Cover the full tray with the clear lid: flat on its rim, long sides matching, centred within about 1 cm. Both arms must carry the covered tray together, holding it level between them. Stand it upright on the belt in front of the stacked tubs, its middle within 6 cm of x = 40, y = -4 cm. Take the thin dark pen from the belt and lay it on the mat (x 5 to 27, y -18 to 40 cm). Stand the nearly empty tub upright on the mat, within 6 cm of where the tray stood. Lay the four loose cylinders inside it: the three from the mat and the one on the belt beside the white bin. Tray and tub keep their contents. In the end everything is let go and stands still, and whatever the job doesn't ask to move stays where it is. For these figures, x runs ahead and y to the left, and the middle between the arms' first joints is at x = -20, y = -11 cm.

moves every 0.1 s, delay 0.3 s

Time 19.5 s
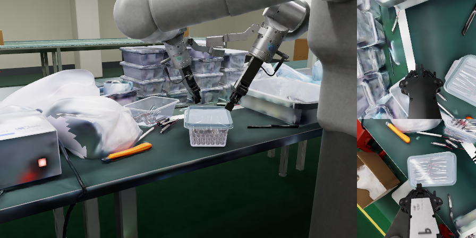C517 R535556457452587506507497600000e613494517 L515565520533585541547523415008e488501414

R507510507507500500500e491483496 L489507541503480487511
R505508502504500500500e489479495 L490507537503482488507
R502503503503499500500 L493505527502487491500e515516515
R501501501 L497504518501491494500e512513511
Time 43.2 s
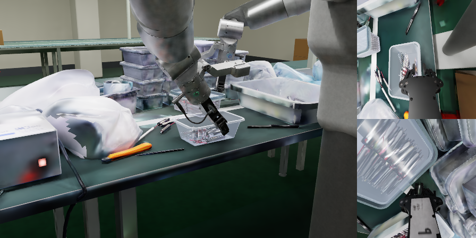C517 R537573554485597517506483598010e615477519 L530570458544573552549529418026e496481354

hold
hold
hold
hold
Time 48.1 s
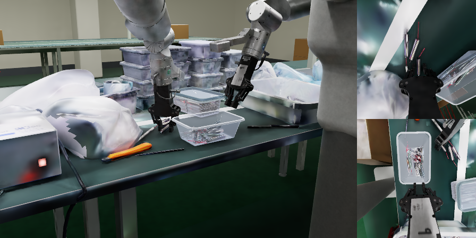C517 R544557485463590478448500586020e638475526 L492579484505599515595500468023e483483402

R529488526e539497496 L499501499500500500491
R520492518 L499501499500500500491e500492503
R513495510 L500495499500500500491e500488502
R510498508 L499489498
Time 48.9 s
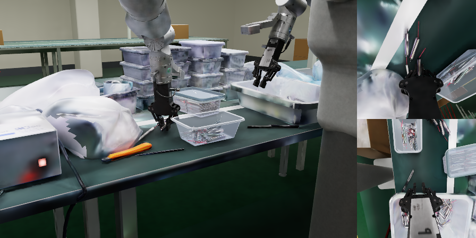C517 R563549502464591478449500586020e663468525 L491576483505599514595500468010e483479402

hold
hold
hold
hold
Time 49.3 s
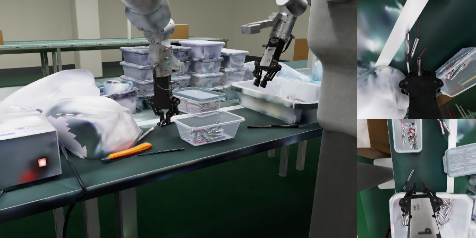C517 R564549502464591478449500586020e663468525 L491573483505599514595500468010e483477401

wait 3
L502490498499504500491
L504481496499508500491
L513470491500514501491
L522464485500518502491
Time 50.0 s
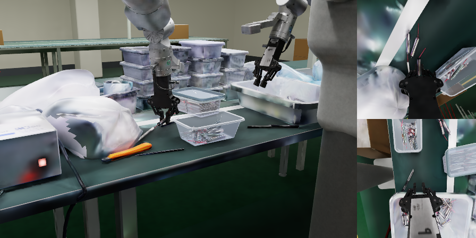C517 R564549502464591478449500586020e663468525 L492571482506599513593499464010e483474400

L535474480499521502491
L542486478499522501491
L546504476499522500491
L544515478499522501491
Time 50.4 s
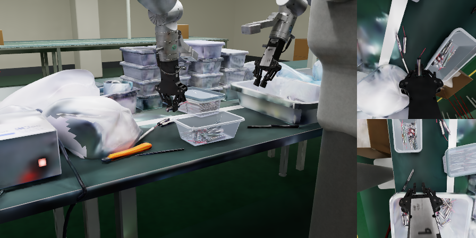C517 R564549502464591478449500586020e663468525 L500560477506599511583501445010e483469397

L536523481498519501491
L529526485498516501491
L517522490499511500491
L511518492499508500491
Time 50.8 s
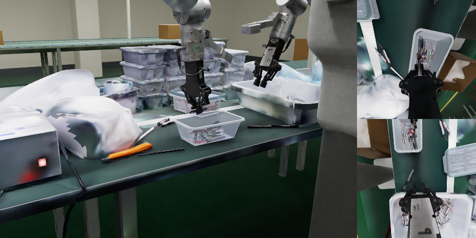C517 R564549502464591478449500586020e663468525 L518566469508599507561501421010e484467398

L505512496499505501514
L504509497499504500512
L501505499499502500509
L500503499
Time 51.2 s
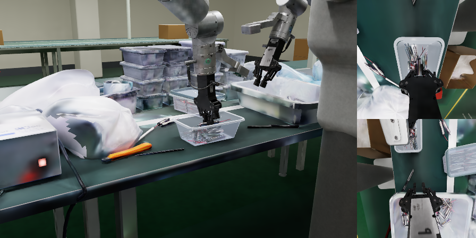C517 R564549502464591478449500586020e663468525 L523572466508599506553500415015e484469401

hold
hold
hold
hold
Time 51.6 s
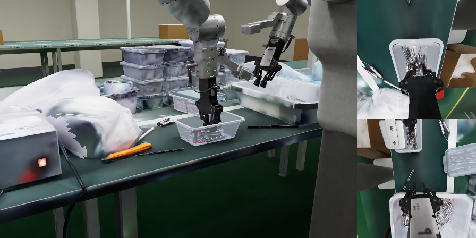C517 R564549502464591478449500586020e663468525 L523573466508600505552500414020e484469401

L499490502502496498500
L499479503504492497500
L491469513507486494500
L484465523509482492500
L471475533510479492500
L465486537510479492500
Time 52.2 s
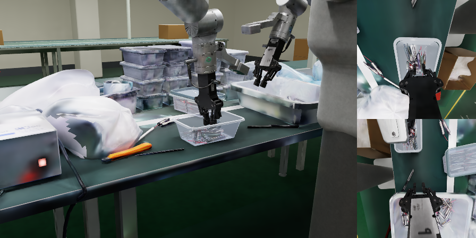C517 R564549502464591478449500586020e663468525 L522566467513599510561500421020e484469396

L463499536510479491500
L463506536510479490500
L463513533510480490505e498523499
L463516533510480490505e499524501
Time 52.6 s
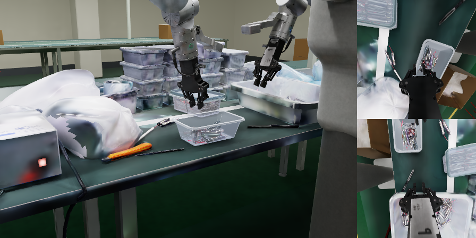C517 R564549502464591478449500586020e663468525 L510559482520594529581501442020e483473389

L470517527508482490505
L473516524507485492500
L481513518505491495500
L485511513503495497500
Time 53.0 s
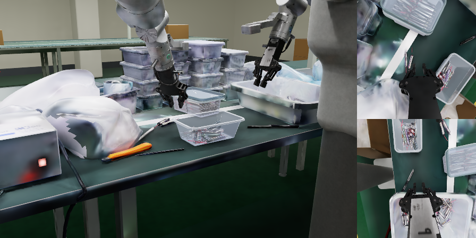C517 R564549502464591478449500586020e663468525 L496564495522585548594495466025e483479389

L492507510502497498500
L495505507
L498502503
hold
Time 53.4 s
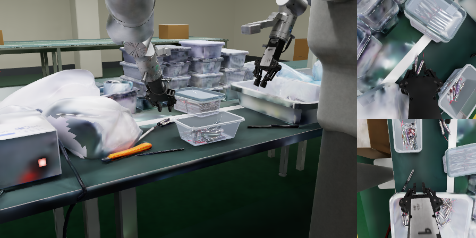C517 R564549502464591478449500586020e663468525 L490568501522581555596491475026e483483392

hold
hold
L504509507499501495500
L507518514497502490500
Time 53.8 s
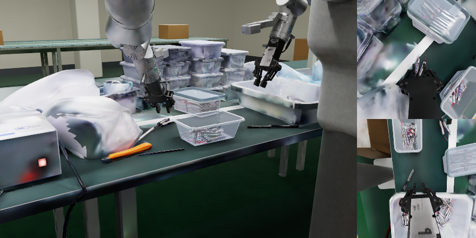C517 R564549502464591478449500586020e663468525 L490569502523581555596489475026e483484396

L506521514497502494500
L503520512
L503514506
L502508503
L500505501500499500489
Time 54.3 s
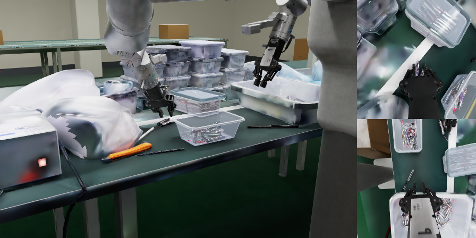C517 R564549502464591478449500586020e663468525 L492575507530580552595482473026e483486402

L500505500500500500489
L500504499500500500478
L500502500500500500484
L500501499500500500491
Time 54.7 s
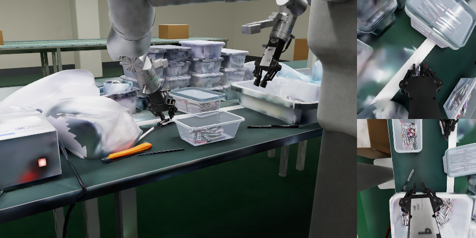C517 R564549502464591478449500586020e663468525 L492578508530580552595482474017e483487404

L500502499500500500491
L499496500500500500491
L497490501
L495483503
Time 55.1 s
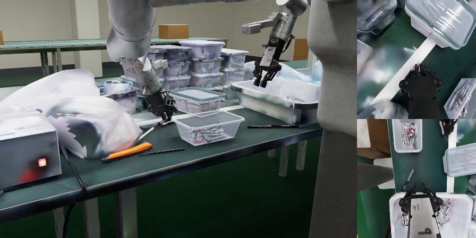C517 R564549502464591478449500586020e663468525 L492578508530580553595482474011e483487404

L494479505
L496486504
L498494502
hold
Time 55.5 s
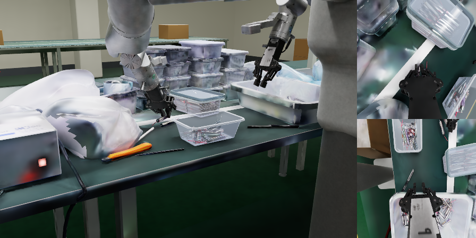C517 R564549502464591478449500586020e663468525 L491573509530580552595482474011e483486404

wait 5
L505496491500504501491
L510492483501507501491
L517485471503512502491
L523480463503516503491
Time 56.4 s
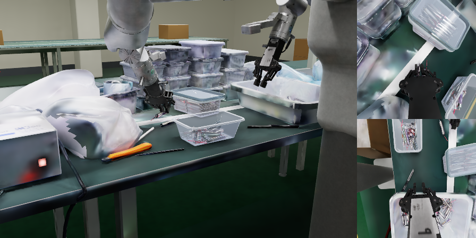C517 R564549502464591478449500586020e663468525 L491571508530580552594483471011e483484401

L527477459503518503491
L528477459504519502491
L530481458504518502491e506500460
L532485458504518503491e508503461
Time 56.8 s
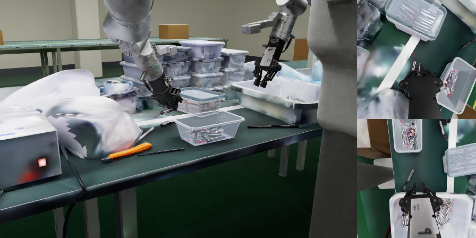C517 R564549502464591478449500586020e663468525 L500564494538579547586487451011e483482390

L538495461504518502491
L540505463504518502491
L534519475503516502491
L526527486502513501491
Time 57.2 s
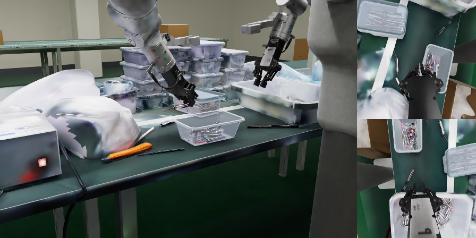C517 R564549502464591478449500586020e663468525 L513558478547579540570494429011e485481378

L517525495501510501491
L511519498500507500491
L505513501500504500514
L503511500500503501511
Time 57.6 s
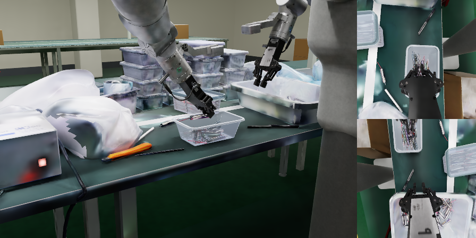C517 R564549502464591478449500586020e663468525 L524566471552578534555499417011e486482376

L502506500500501501508
L501503500
hold
hold
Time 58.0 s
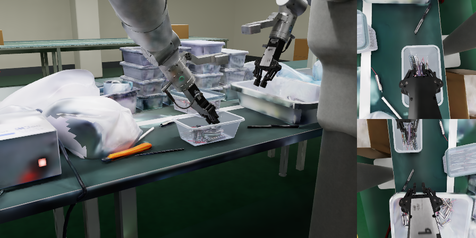C517 R564549502464591478449500586020e663468525 L526570472553579532552500414021e485483379

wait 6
L494487500499498501500
L488474500498495502500
L469463512498491504500
L455461522497489505500
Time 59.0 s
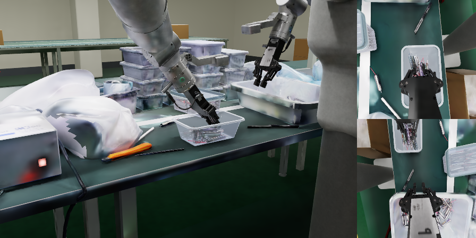C517 R564549502464591478449500586020e663468525 L525569471552579531553498415021e485482378

L444478534497487507500
L443495541497487507500
L450512539496488506500
L457521536497489505500e496512536
